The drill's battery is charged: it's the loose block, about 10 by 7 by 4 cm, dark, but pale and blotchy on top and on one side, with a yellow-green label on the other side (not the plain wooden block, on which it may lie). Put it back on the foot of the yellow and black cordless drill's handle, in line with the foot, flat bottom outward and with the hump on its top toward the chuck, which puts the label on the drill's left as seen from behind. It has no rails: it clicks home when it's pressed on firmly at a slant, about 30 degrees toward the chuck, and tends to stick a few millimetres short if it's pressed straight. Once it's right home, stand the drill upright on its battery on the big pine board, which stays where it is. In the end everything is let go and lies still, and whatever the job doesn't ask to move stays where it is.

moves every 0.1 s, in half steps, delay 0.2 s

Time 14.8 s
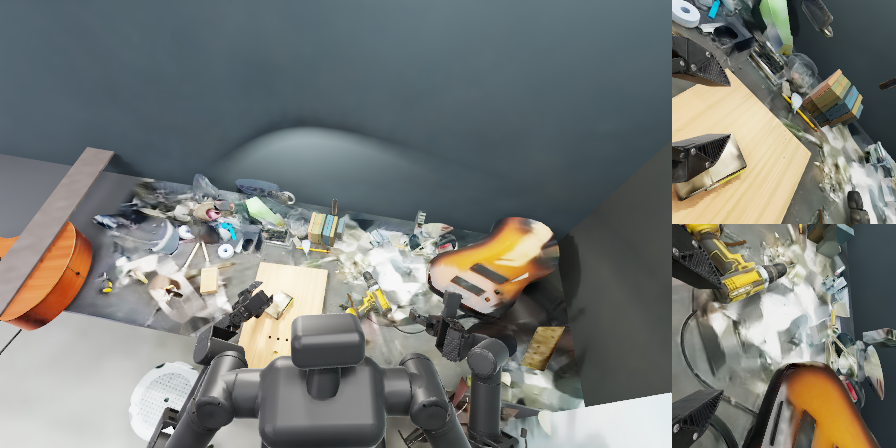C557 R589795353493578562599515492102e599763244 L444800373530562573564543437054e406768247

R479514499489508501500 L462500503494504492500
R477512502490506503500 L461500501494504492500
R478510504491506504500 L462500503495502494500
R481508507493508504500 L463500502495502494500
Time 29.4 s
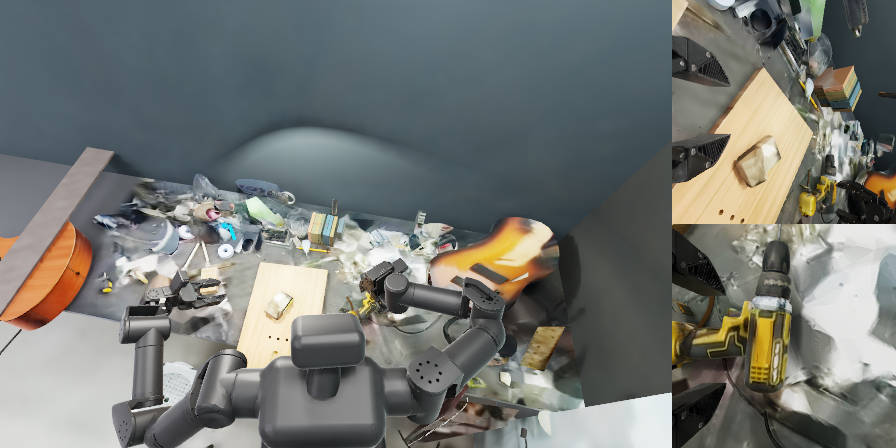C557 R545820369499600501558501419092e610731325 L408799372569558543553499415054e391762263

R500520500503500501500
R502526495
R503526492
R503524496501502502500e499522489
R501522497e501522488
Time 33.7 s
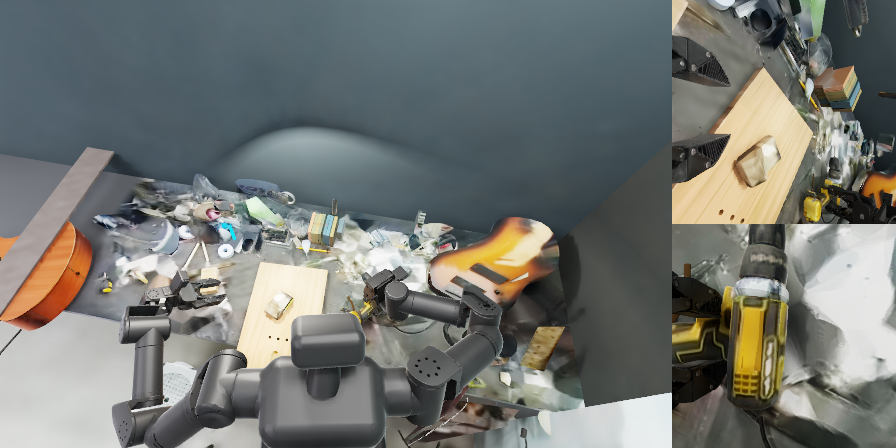C557 R546829367498600501558502418043e610737321 L408799372569558543553499415054e391762263

R495488512
R495488512
R495488512
R495488512
R495488512
R496490511
R497494508
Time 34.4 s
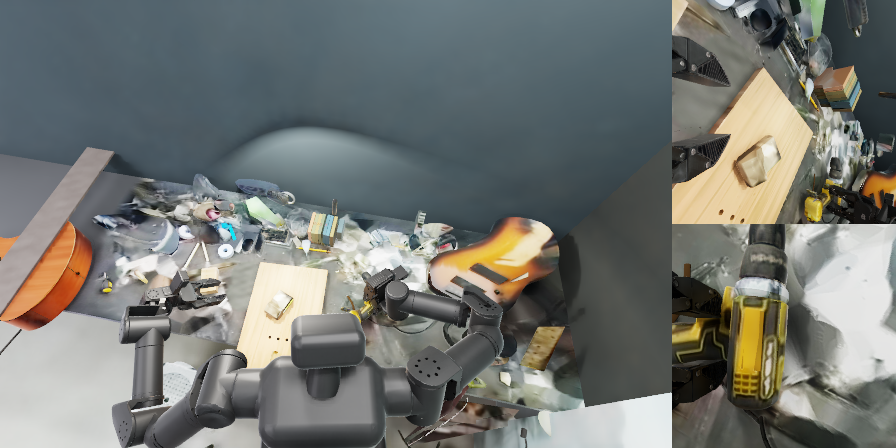C557 R546829367498600502558503418043e611737321 L408799372569558543553499415054e391762263

R499496503
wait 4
R498490501502498499490
R496480502
R496474502502496499490
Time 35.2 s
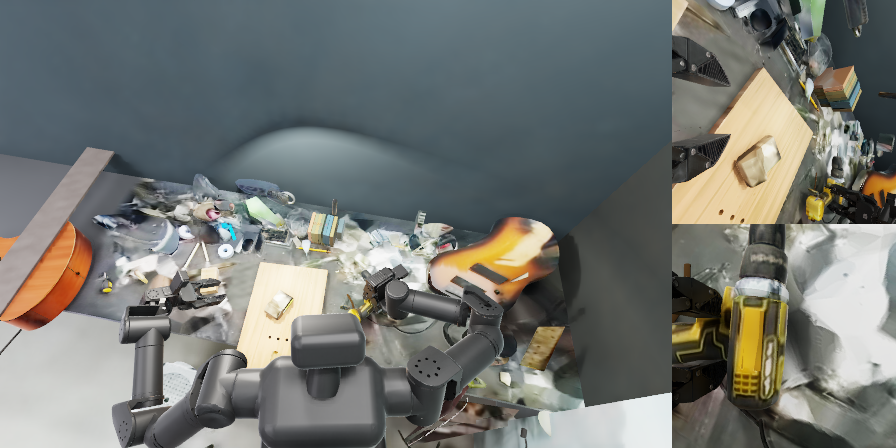C557 R545827368498600503558504419043e611736321 L408799372569558543553499415054e391762263

R496472502
R484464503502482495490
R471456505504468489490
R459454507505462488490
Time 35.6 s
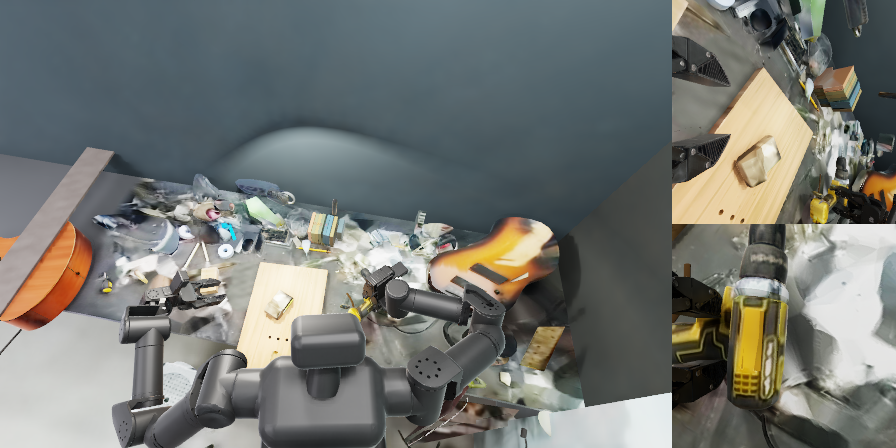C557 R545821368500600503563502422043e610734323 L408799372569558543553499415054e391762263

R457456503505464488490
R463470502505472493490
R468482502505480496490e479472530
R473490500505484496490e479468530
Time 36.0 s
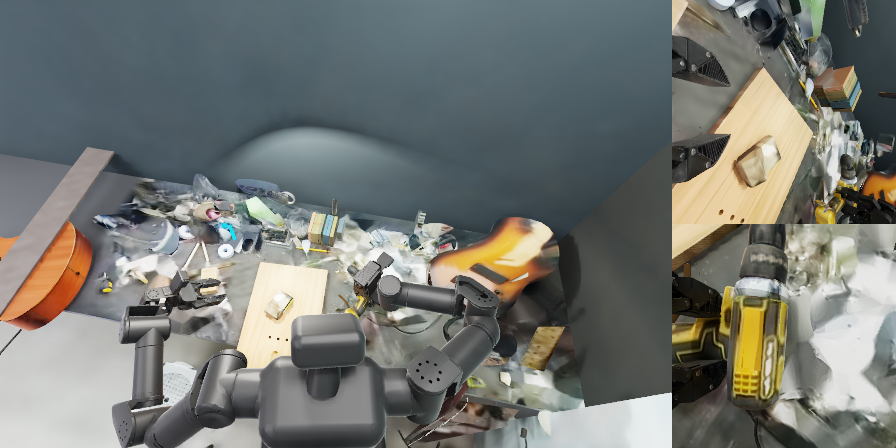C557 R537813369506599509580501440043e606730329 L408799372569558543553499415054e391762263

R474488502506484495490
R479490502505486496490
R478492500505486496490
R476490501505486497490e480472523
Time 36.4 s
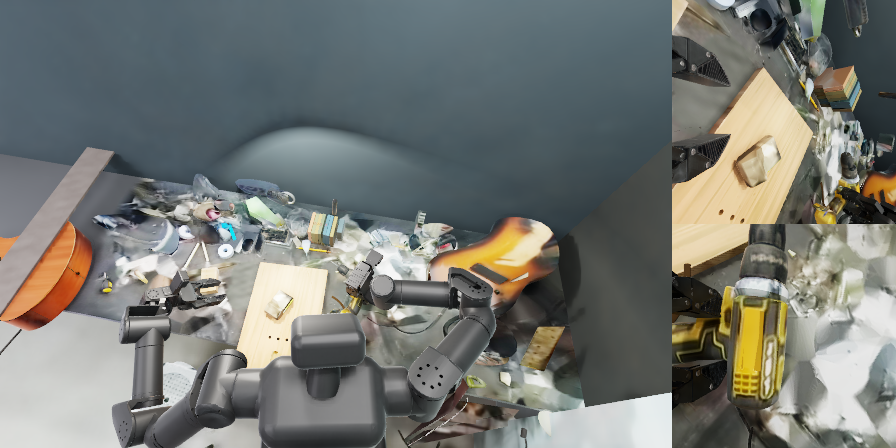C557 R532810370508599513586500448043e602726334 L408799372569558543553499415054e391762263

R471488501505484497490e477464527
R475486503506484495490
R479490502505486496490
R479492499505486497490
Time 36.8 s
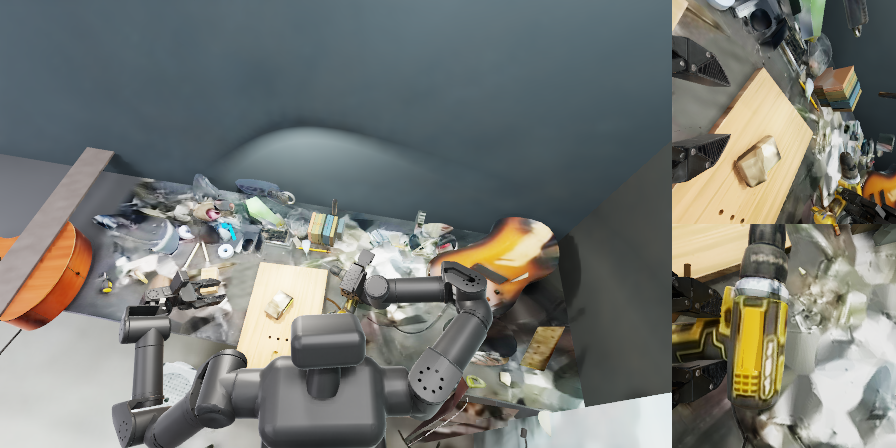C557 R527808370508598517590500457043e599722337 L408799372569558543553499415054e391762263

R478490500507486496490e478468520
R473488500507484496490e471462523
R472486502507482496490
R480492505505488497490
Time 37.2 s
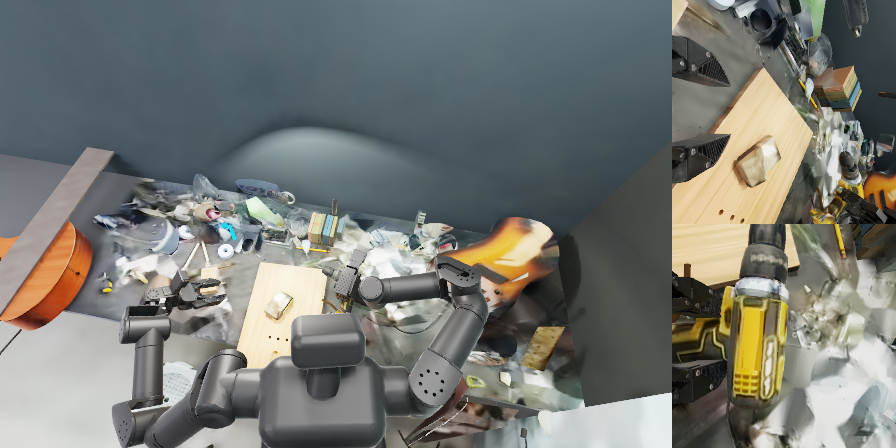C557 R522806370508597522594500467043e595719340 L408799372569558543553499415054e391762263

R481492503507488496490
R479490502507486496490e474468515
R473488500508484498490e470462517
R476486505510484497490
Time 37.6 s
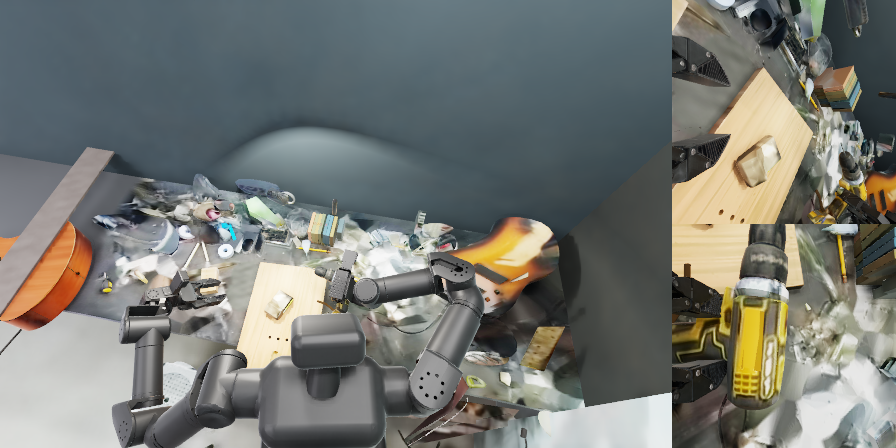C557 R517804370507596527597500476043e591715343 L408799372569558543553499415054e391762263

R485492505507488496490
R481494503507488496490
R479490502508486498490e476472510
R474486502511482499490e474466511
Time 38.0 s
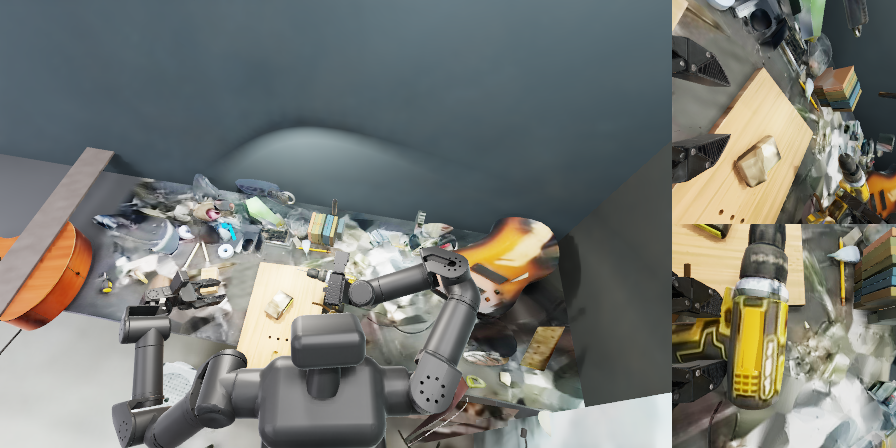C557 R513801370506594533599499486043e587709345 L408799372569558543553499415054e391762263

R478486506510484497490
R477488507510484497490
R476488505511484499490
R475488503511484499490
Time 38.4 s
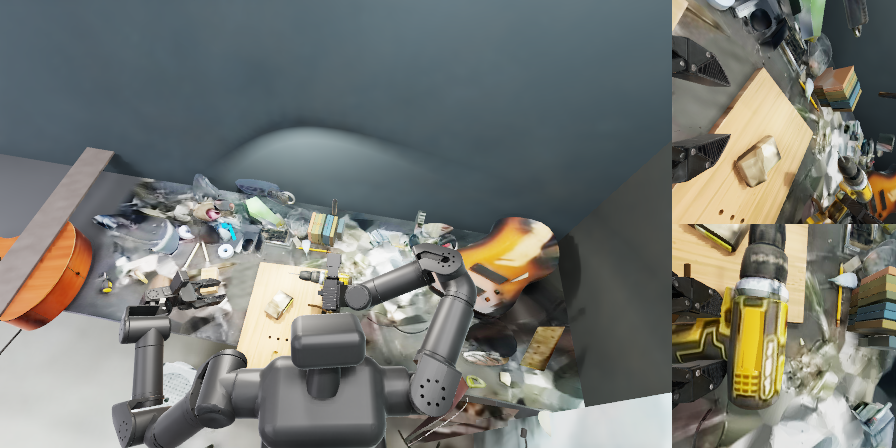C557 R507798370502592539600499498043e582705347 L408799372569558543553499415054e391762263

R477490502511484499490e478476506
R475490503511484499490e478474504
R477488507513484500490
R474488506513484500490
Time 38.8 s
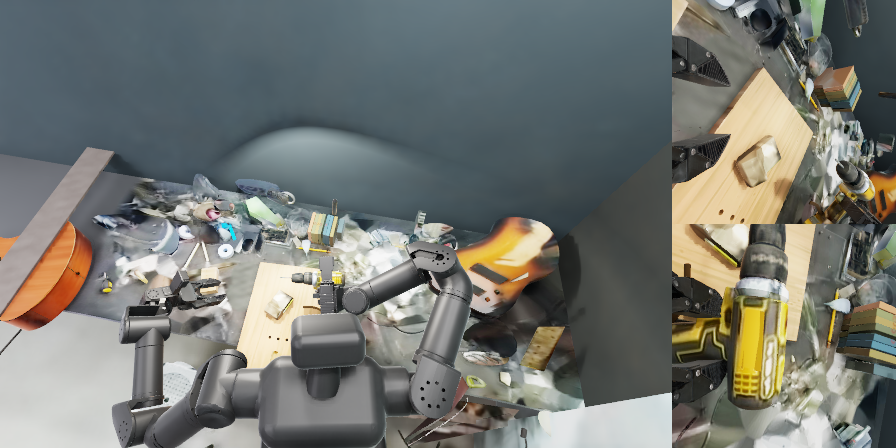C557 R502796370497589546599498510043e579702348 L408799372569558543553499415054e391762263

R479490503509486500490
R478490504510484502490
R476488505513484503490
R472490502513484503490
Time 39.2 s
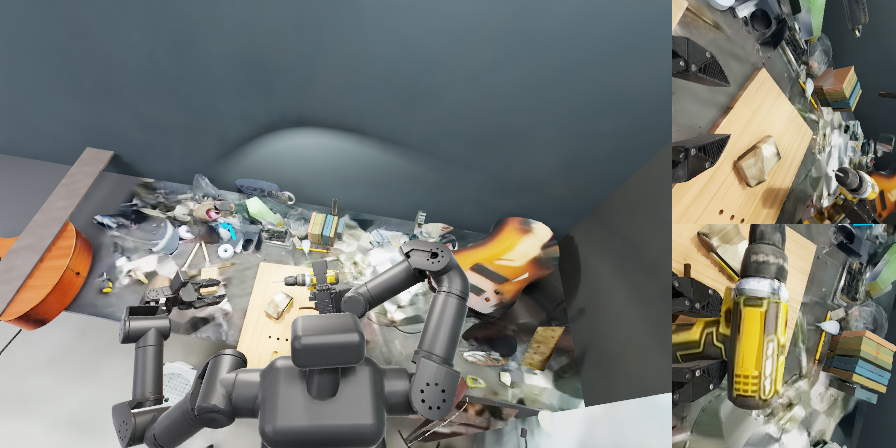C557 R497794371490585552598498522043e576700348 L408799372569558543553499415054e391762263

R477492502512486501490
R478492504512486501490
R476490505513486503490
R473490504513484505490
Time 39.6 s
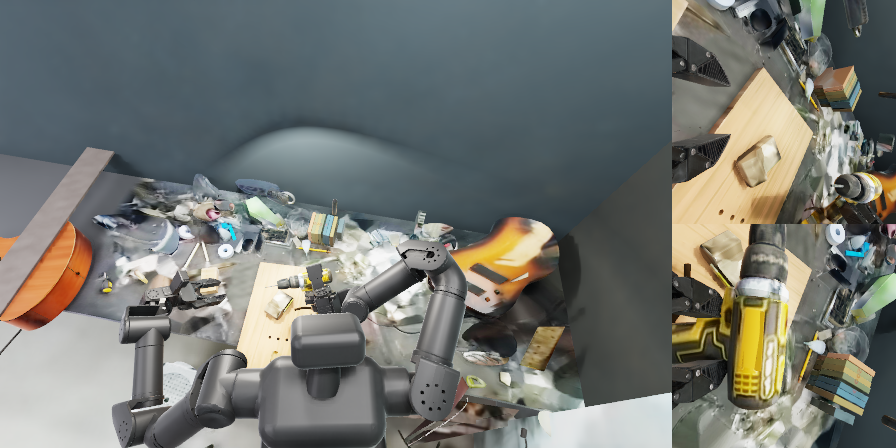C557 R492792370483580557594497533043e574698349 L408799372569558543553499415054e391762263

R479492503511486504490
R479492503511488504490
R475492503513486505490e503516501
R470490502512484507490e505520502
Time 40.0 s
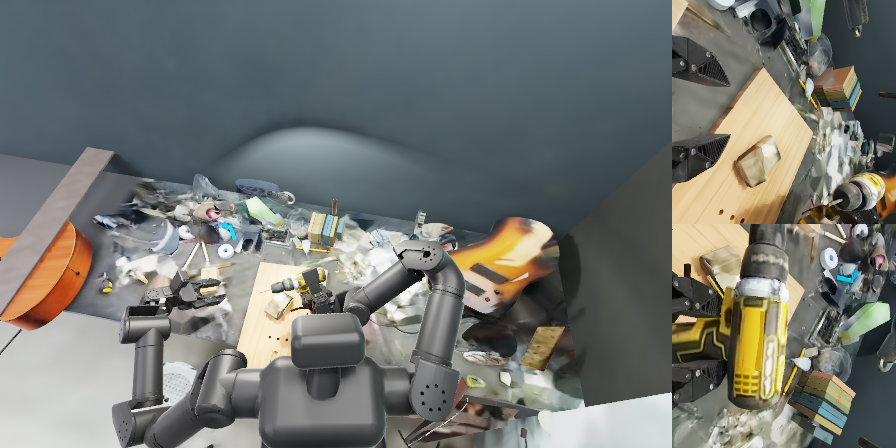C557 R487790370474575561590496543043e573698349 L408799372569558543553499415054e391762263

R480496501509490505490
R480494505510490506490
R475498503512486507490
R472496502513484509490
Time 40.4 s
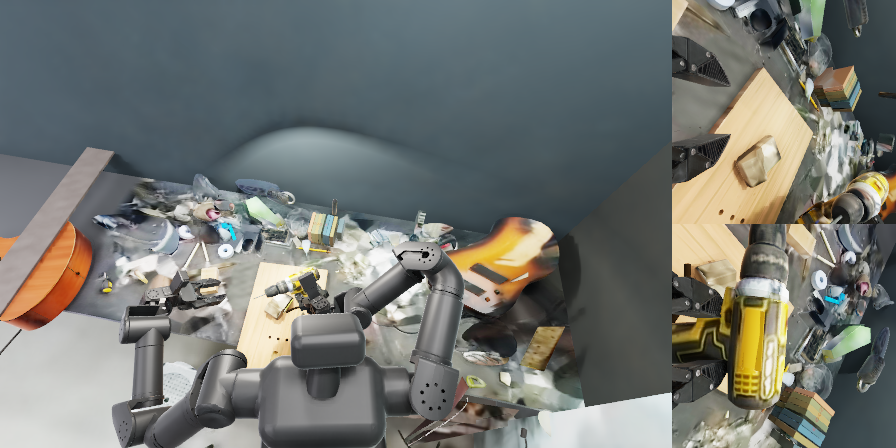C557 R481788370465569563585496552043e573700349 L408799372569558543553499415054e391762263

R481500503510490506490e509524500
R481500503510490506490e512530501
R475498503512488510490
R470494502514486511490
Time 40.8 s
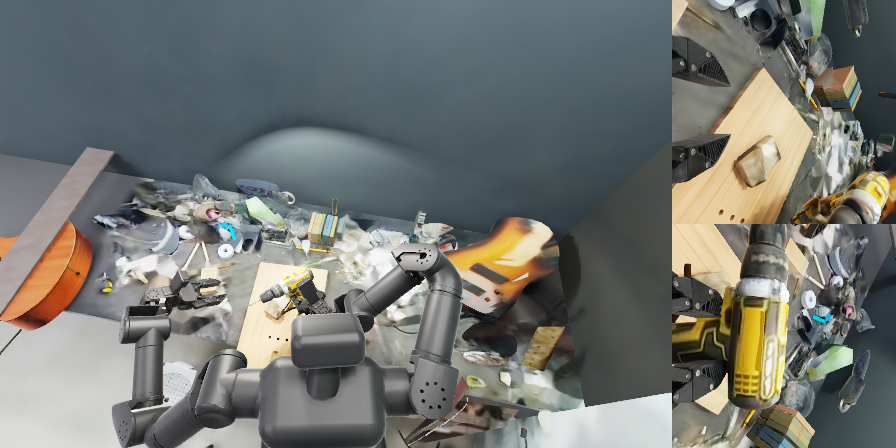C557 R477787369455562564579495561043e573703350 L408799372569558543553499415054e391762263

R483502502510492506490
R480504501509490509490
R473500500512486512490e511536499
R470502499512486512490e512542497
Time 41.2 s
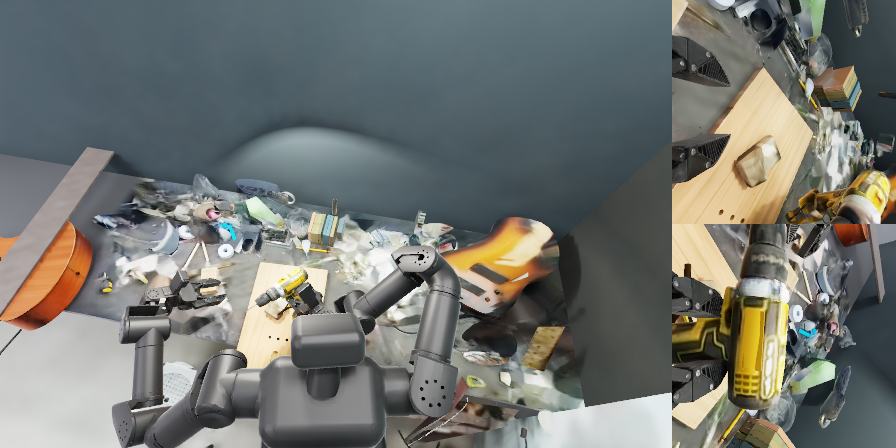C557 R471786369445553564573494568043e573708350 L408799372569558543553499415054e391762263

R483504502506492508490
R480500501508492512490
R476498501513490514490
R476502496512488514490
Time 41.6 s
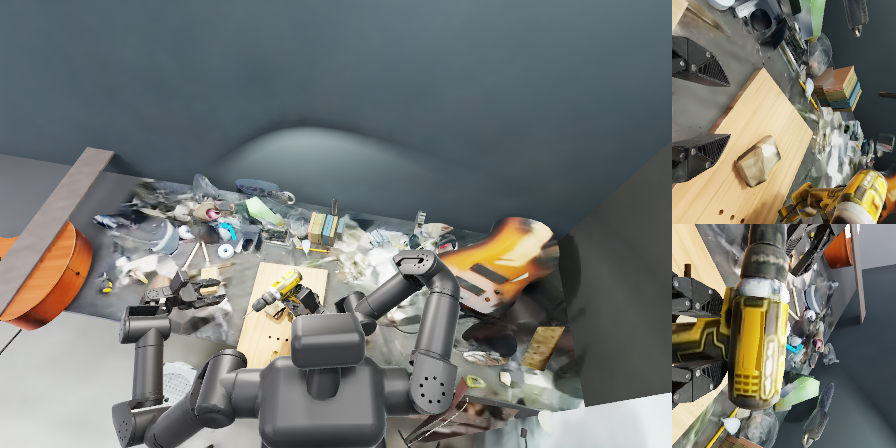C557 R466786368436544563567494574043e574714349 L408799372569558543553499415054e391762263

R482504495507492510490e508534494
R483502497507494510490e508536494
R482498500509492513490
R479496497509492513490
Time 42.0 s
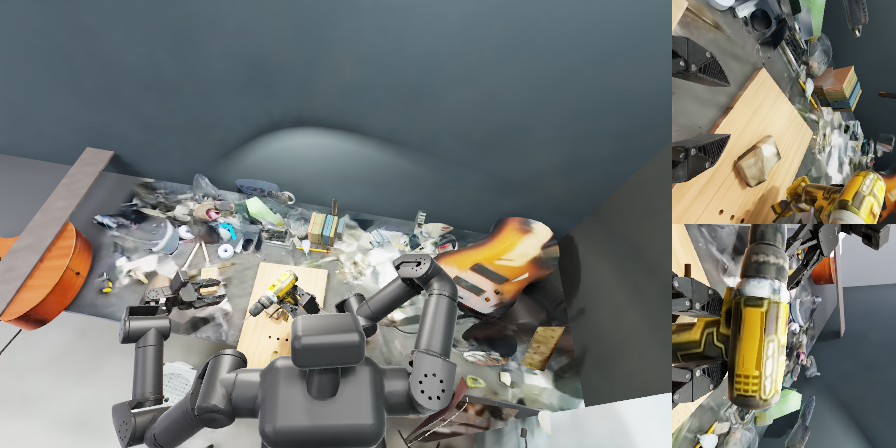C557 R463787367429535560562492578043e575719349 L408799372569558543553499415054e391762263

R484500499508494512490
R487502495505494511490
R486500494505494511490
R486500494505494511490
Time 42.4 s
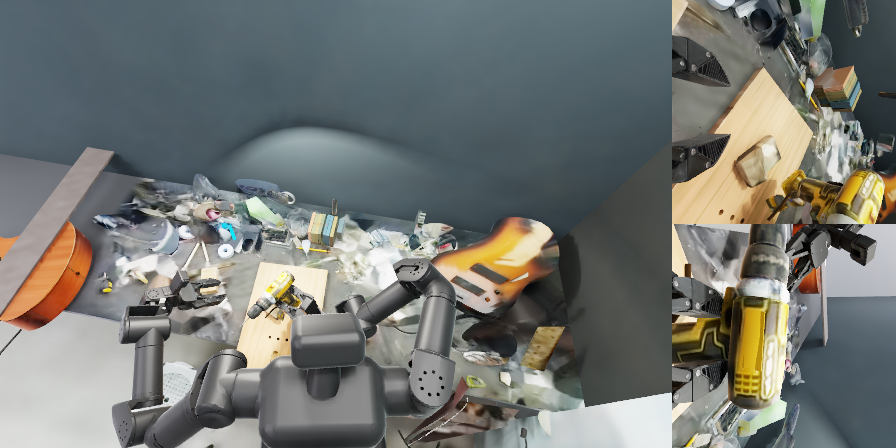C557 R459787367423526558558492581043e575725348 L408799372569558543553499415054e391762263

R486500494505496511490e505536488
R488500495505496511490e507536488
R490496498505496511490
R488494499505498511490
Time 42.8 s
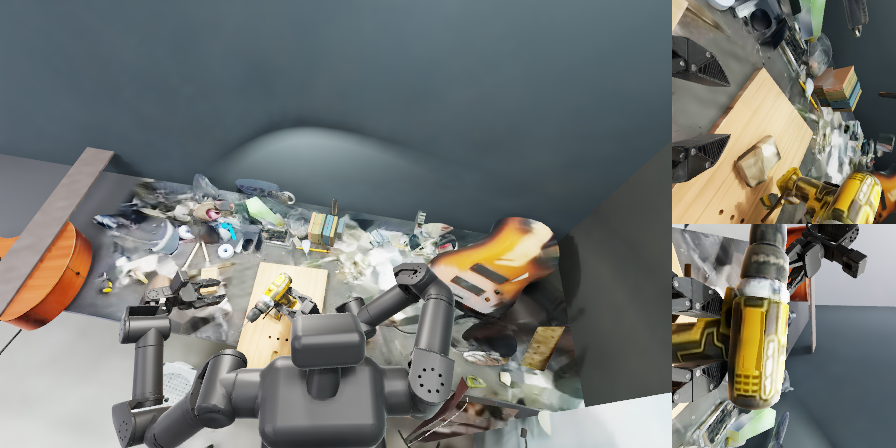C557 R457788365419519556555491583043e575730346 L408799372569558543553499415054e391762263

R487494497503496512490
R488494495502496508490
R489492496504498507490
R488492495505498511490e502534486
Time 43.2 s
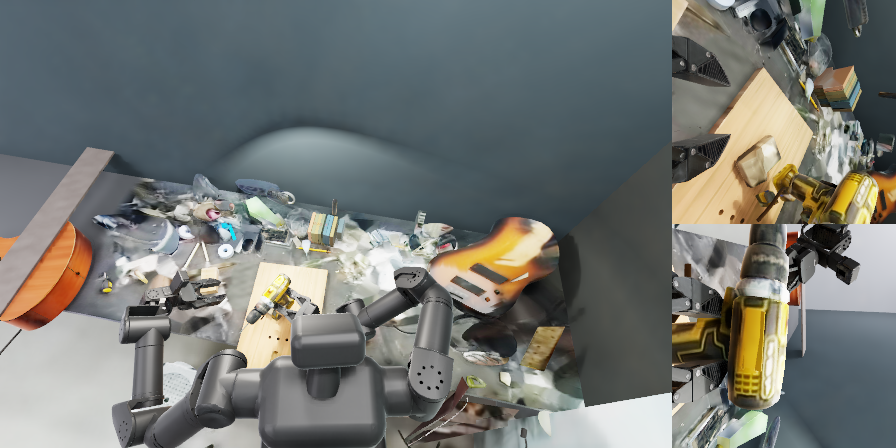C557 R456788365417513555554491584043e575735345 L408799372569558543553499415054e391762263

R488492493505496515490e503542483
R489496496505498515490
R493496499503500510490
R490494494503498510490
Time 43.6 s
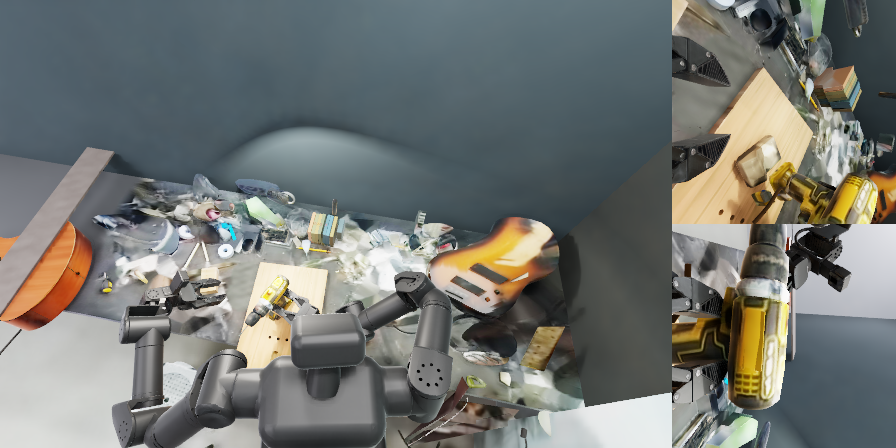C557 R454788365416505553553490584043e575740343 L408799372569558543553499415054e391762263

R488490493506496513490
R490492494503498510490
R493494495e503514492
R494490496e505508496
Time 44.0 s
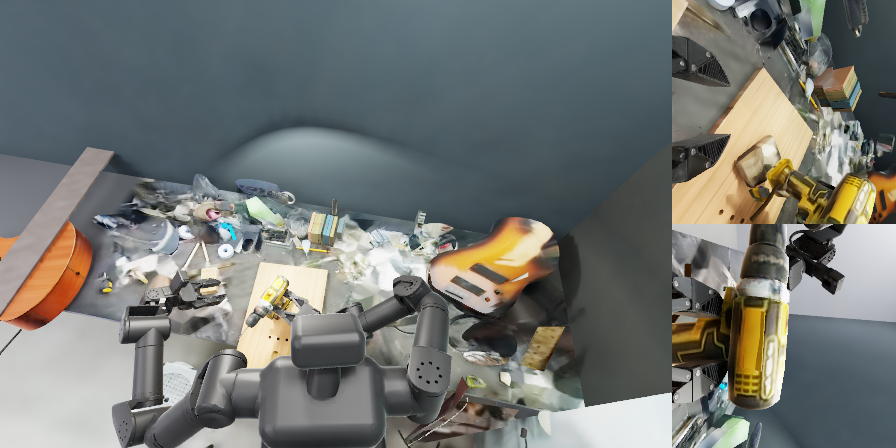C557 R453788364415500552552490585043e574743341 L408799372569558543553499415054e391762263

R497492499
R497492499
R496492497
R496492497
